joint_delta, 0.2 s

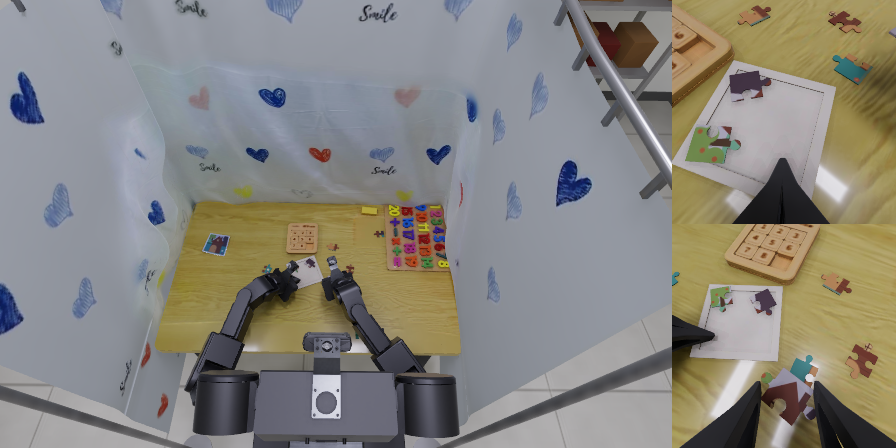R joints -17 5 36 -98 -11 -14 64, 455 -1 70, 64 31 -71, 42 -91 -1, 39. L joints 18 -21 -20 82 27 -35 -44, 473 119 15, 48 -58 -66, -77 -64 0, 0. Camera -145 -12 1288, 56 0 -83, 1 -100 1

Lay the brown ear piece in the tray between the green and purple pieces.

R448514507551437582480495 L499500498498502500494500
